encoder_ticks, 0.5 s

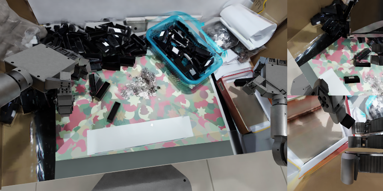R joints -100 86 -128 121 99 61 52, 502 -409 110, 19 -9 -98, -61 77 -19, 20, tips -59 -75 130, -64 -105 128, -36 -110 118, -6 -90 64. L joints -107 -92 -104 112 -35 -82 -140, 485 231 160, -45 2 -90, 89 -6 -45, 121, tips -61 50 146, -92 187 128, -69 212 123, -11 105 33. Camera 276 105 655, 34 -17 -92, -12 -98 13
915,3025,597,3425,3179,2748,2638,20,-59,-75,130,-64,-105,128,-36,-110,118,-6,-90,64,828,998,865,3318,1655,1113,452,121,-61,50,146,-92,187,128,-69,212,123,-11,105,33

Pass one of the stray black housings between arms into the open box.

900,3034,608,3344,3120,2722,2731,19,-59,-75,130,-64,-105,128,-36,-110,118,-6,-90,64,833,997,866,3321,1651,1115,453,124,-61,51,146,-91,186,128,-69,211,123,-11,105,32
